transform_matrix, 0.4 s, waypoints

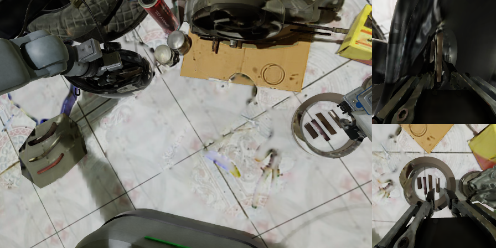R 401 -363 89, 14 13 -98, 69 -72 0, 24. L 456 289 42, 5 -13 -99, -91 -42 1, 22. Camera 334 -150 864, 0 24 -97, 14 -96 -24
right matrix: 0.710 0.690 0.137 0.401 0.679 -0.724 0.126 -0.363 0.186 0.003 -0.983 0.089; gripper: 0.024
left matrix: 0.420 -0.906 0.053 0.456 -0.897 -0.423 -0.129 0.289 0.139 0.007 -0.990 0.042; gripper: 0.022

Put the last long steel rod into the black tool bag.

right matrix: 0.710 0.690 0.138 0.401 0.678 -0.724 0.127 -0.363 0.188 0.003 -0.982 0.089; gripper: 0.023
left matrix: 0.419 -0.906 0.052 0.455 -0.897 -0.423 -0.129 0.288 0.139 0.008 -0.990 0.048
